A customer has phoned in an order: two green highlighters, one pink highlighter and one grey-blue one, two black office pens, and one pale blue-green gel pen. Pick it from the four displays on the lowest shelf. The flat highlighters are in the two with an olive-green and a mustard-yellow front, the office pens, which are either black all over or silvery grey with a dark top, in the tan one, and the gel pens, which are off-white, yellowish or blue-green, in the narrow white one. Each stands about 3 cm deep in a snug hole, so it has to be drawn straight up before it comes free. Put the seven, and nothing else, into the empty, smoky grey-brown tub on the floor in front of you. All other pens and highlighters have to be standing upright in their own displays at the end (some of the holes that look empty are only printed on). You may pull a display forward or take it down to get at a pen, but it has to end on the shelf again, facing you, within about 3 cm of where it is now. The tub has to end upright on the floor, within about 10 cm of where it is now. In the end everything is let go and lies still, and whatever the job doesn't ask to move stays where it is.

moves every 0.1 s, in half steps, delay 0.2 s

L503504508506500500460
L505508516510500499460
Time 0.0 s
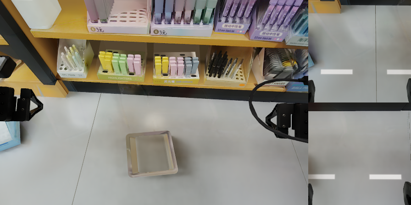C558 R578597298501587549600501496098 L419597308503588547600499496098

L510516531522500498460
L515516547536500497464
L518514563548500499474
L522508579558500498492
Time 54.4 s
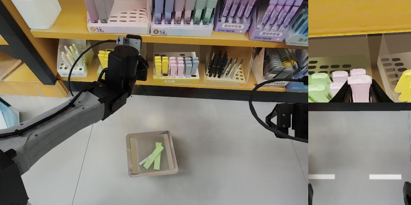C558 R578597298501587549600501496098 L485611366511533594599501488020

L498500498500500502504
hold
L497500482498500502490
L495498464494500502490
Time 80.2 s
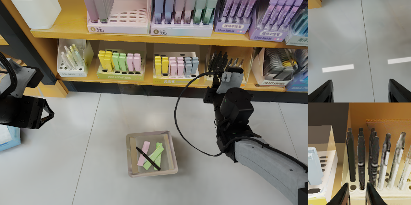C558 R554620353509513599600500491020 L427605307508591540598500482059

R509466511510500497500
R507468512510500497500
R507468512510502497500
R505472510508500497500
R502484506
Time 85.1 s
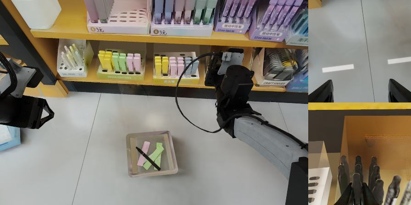C558 R556615365510516598599499490010 L427605307508591540598500482059

R501444490518500501500
R501454492516500501500
R501460492514500501500
R501462490512500499500
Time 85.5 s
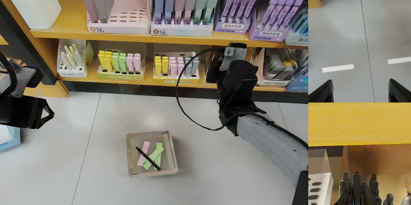C558 R556611365510514598599499490010 L427605307508591540598500482059

R501462490512500499500
R501462490510500499500
R501466490510500499500
R501472492508500499500
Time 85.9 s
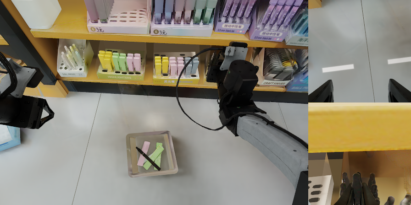C558 R556609365510513599599499490010 L427605307508591540598500482059

R501476492506500500500
R501478492
R501480492
R502488494
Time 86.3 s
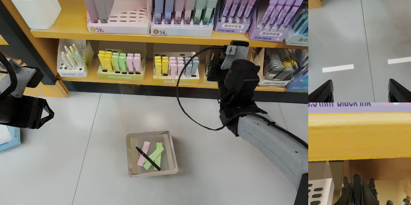C558 R556607365510511599599500490010 L427605307508591540598500482059

hold
R500508500
R500512500
R500512500
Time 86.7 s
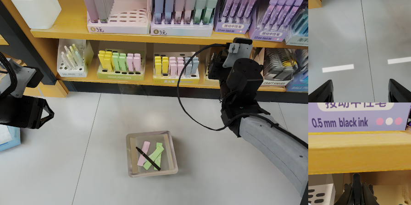C558 R556604364510508599599500490010 L427605307508591540598500482059

R500510500
R500508500
R500506502
R500506502
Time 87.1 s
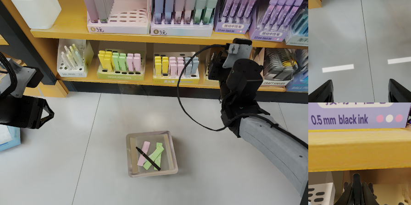C558 R556604364510508599599500490010 L427605307508591540598500482059

R500506502
R500506502
R500506502
R500506500
R500506500
R500506502
R500506500
R500506500
R500506500
R500504502
R499502484
R496502466496500500500
R491496434492500501500
R488472411492500503500
R467462400490492503500
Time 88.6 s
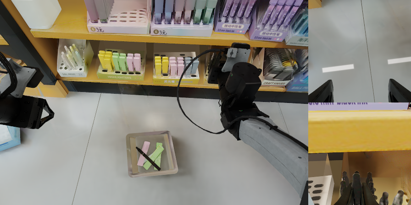C558 R557609362510513599599499490010 L427605307508591540598500482059

R449474401484484503500
R432504415476474504500
R421528425468466502500
R413540432464460501500
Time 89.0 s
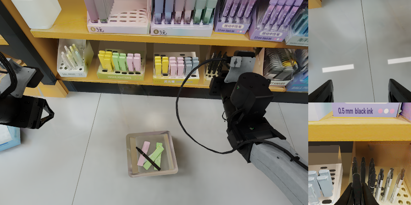C558 R552603347505517598600498495010 L427605307508591540598500482059

R407540432462456501500
R405532429464454499500
R403522429466454496500
R403508429470454494500
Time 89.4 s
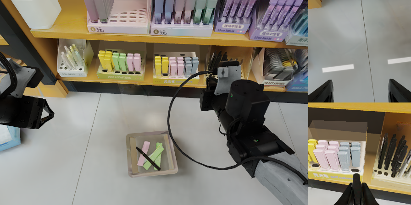C558 R539609337487533593599498514010 L427605307508591540598500482059

R405498431472454494500
R407498428473454492500
R409500426473454490500
R409506426475454486500
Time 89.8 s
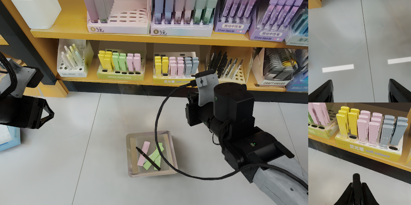C558 R524614327468550581593500536010 L427605307508591540598500482059

R411512426473454484500
R413520430473456482500
R415522430473456480500
R419520430477456480500
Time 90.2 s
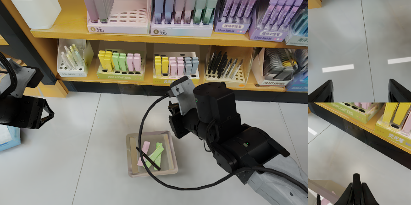C558 R510615317455561565582500557010 L427605307508591540598500482059

R421518431479458479500
R431516437481462481500
R438514442483466481500
R455510453487472485500
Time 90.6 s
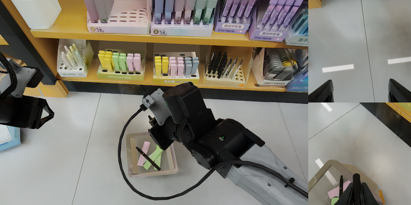C558 R496620307450573546568500574010 L427605307508591540598500482059

R463506460489478489500
R480500473493486492500
R487492483496490498500
R493488490498494500500
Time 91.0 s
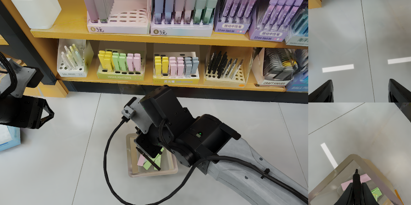C558 R489623301451580534558500582010 L427605307508591540598500482059

R493486492
R492486495
R492484497
R492488497
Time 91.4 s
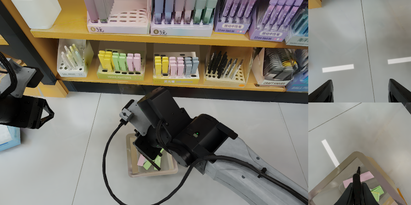C558 R489624300452581533556500583010 L427605307508591540598500482059

R494494494
R498502494
hold
hold
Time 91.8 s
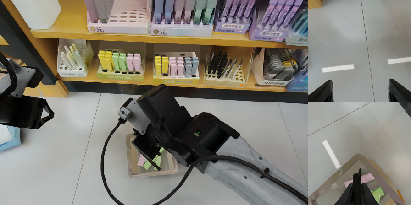C558 R488622300450581532555501584010 L427605307508591540598500482059

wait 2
R500518502
R502534502
R502572500
R502602500
R500608502
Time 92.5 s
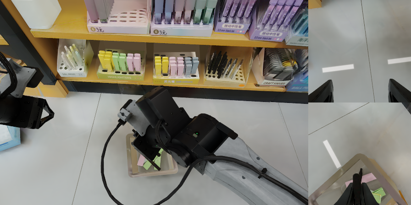C558 R488624299450581531555501584010 L427605307508591540598500482059

R495598508506500506500
R489574515509500507500
R487556515509500507500
R487536515509500507500
